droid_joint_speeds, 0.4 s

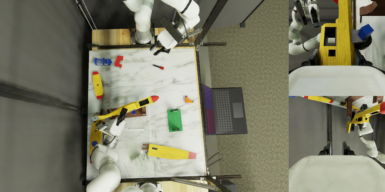R joints 77 -28 -24 -51 109 140, -54 -299 282, 79 56 -26, -58 81 0, 27. L joints 40 22 -41 -114 83 72, 124 19 156, -44 -90 0, 0 0 -100, 68. Camera 16 134 1284, -1 -17 -98, -100 3 0

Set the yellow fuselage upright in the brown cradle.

[0.00, 0.00, 0.00, 0.00, 0.00, 0.00, 0.68, 0.11, 0.19, -0.26, 0.44, 0.15, -0.10, 0.70]
